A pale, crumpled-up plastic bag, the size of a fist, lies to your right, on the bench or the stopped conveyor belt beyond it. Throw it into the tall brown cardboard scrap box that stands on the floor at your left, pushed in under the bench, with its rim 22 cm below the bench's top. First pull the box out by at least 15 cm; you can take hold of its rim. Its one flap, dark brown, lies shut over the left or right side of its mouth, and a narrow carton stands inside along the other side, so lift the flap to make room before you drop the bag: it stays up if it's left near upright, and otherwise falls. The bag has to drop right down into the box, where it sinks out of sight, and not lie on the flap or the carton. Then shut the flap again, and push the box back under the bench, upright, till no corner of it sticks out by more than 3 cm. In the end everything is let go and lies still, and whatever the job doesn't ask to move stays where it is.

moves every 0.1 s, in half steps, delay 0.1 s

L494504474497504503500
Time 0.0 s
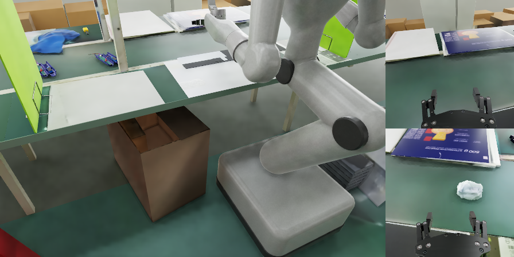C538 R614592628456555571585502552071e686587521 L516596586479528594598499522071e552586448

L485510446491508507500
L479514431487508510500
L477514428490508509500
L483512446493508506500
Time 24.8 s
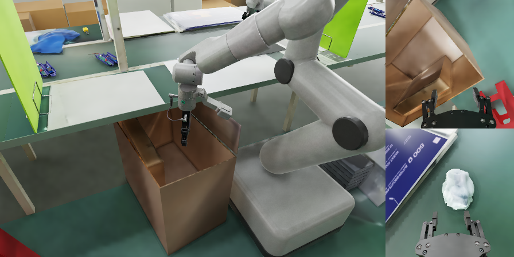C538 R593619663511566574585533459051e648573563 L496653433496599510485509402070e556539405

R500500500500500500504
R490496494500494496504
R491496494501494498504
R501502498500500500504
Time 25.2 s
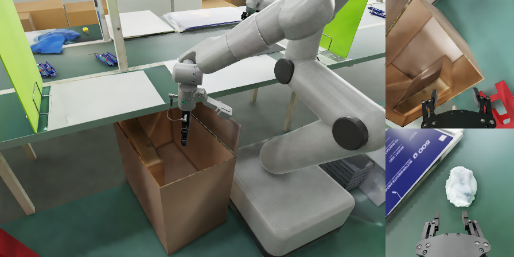C538 R592618662509566575586532461043e649574563 L496653433496599510485509402070e556539405

R501502498500500500504
R501502498500500500504
R501502498500500500504
R500500500500500500504
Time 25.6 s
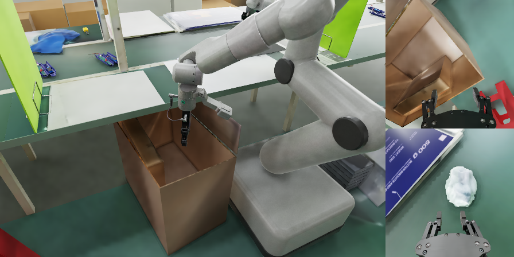C538 R592619662509566575586532461035e649574563 L496653433496599510485509402070e556539405

R500500500500500500504
R500500500500500500504
R500500500500500500504
R500500500500500500504
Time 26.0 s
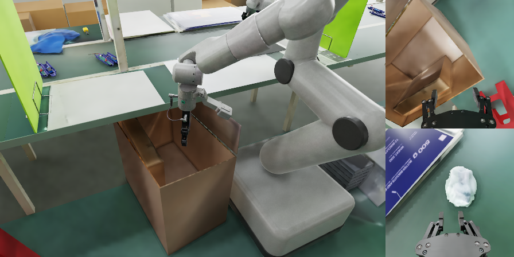C538 R592619662509566575586532461028e649574563 L496653433496599510485509402070e556539405

R500500500500500500504
R500500500500500500504
R500500500500500500504
R500500500500500500504
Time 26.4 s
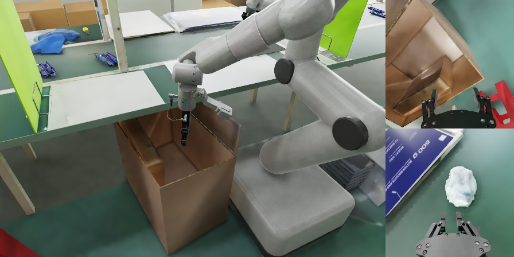C538 R592619662509566575586532461020e649574563 L496653433496599510485509402070e556539405

R500500500500500500504
R500500500500500500504
R500500500500500500504
R500500500500500500504
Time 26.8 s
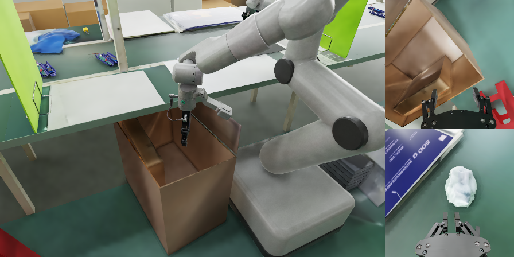C538 R592619662509566575586532461012e649574563 L496653433496599510485509402070e556539405

R500500500500500500504
R500500500500500500504
R500500500500500500504
R500500500500500500504
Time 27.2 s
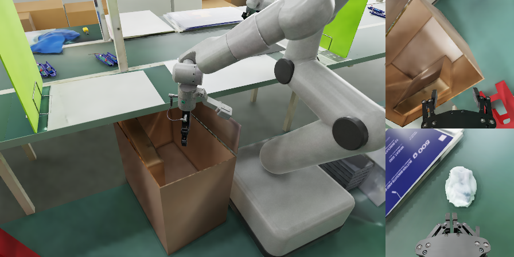C538 R592619662509566575586532461004e649574563 L496653433496599510485509402070e556539405

R500500500500500500504
R500500500500500500504
hold
hold
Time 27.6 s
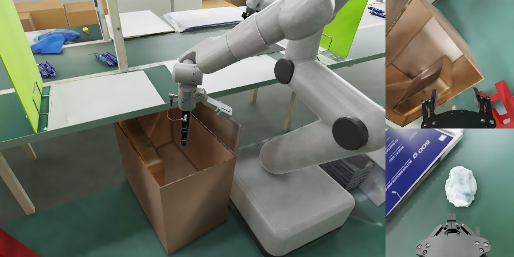C538 R592619662509566575586532461000e649574563 L496653433496599510485509402070e556539405

R504502502499500497540
R507502503495500496540
R513504505494500493540
R518504509492500493540
R522506509491502490528
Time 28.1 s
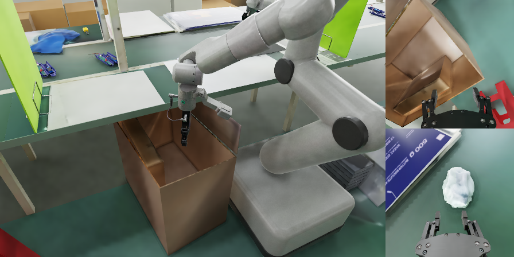C538 R594620662512568572588527461049e649573564 L496653433496599510485509402070e556539405

R523504512491502490515
R520508515492500493500
R517512518493500495500
R514522525
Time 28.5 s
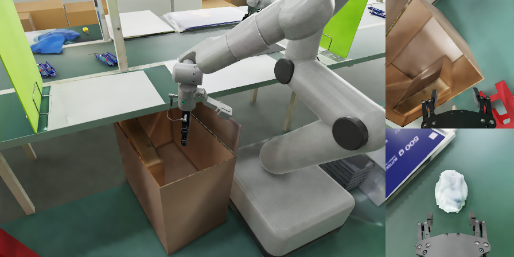C538 R598622665516571568589519459070e647571566 L496653433496599510485509402070e556539405

R508526529
R506526526
R505524526
R505522526
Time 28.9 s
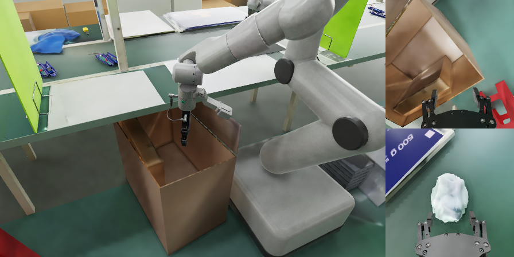C538 R601628670517572567589518459070e645568568 L496653433496599510485509402070e556539405

R504520523
R504516521
R503514519
R503508514
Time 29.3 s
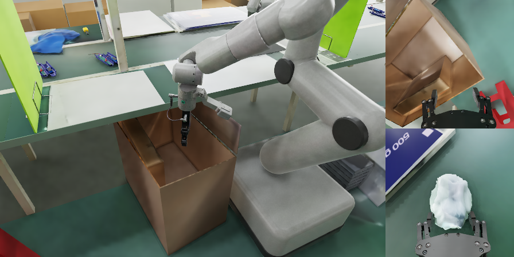C538 R602632674517572567589518459070e641565570 L496653433496599510485509402070e556539405

R501504509
R500500504
hold
R499498502501500498494e498492506
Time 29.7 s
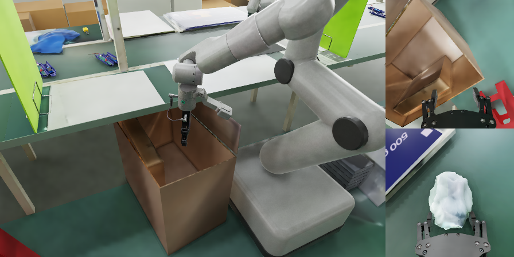C538 R602634676517572567589518458070e638563571 L496653433496599510485509402070e556539405

R499500502501500498494e498492506
R502496505501500498488
R502498501500502500488
R500500500500502500488
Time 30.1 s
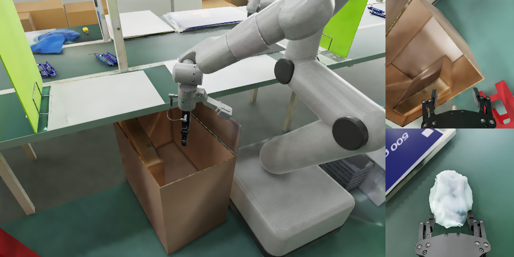C538 R602634676517572567589517458062e638562571 L496653433496599510485509402070e556539405

R500500500500500500488
R496500498500500500494
R500500500500500500494
R502502501500500500494
